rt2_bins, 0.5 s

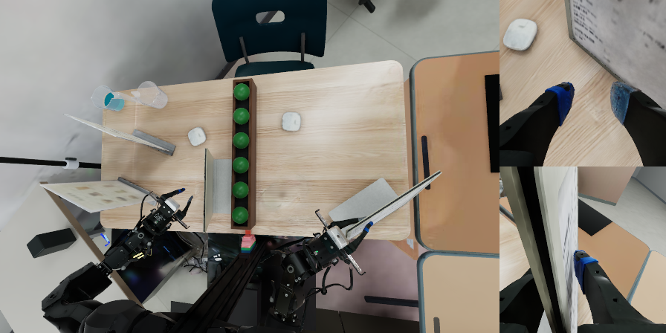R 199 -352 253, 55 -83 -11, -76 -55 33, 6. L 246 186 113, 63 -42 -65, -69 -69 -22, 31. Camera 298 -203 850, 5 22 -97, 0 -97 -22

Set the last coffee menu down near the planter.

0 132 163 135 128 130 189 255 128 138 140 116 109 197 70
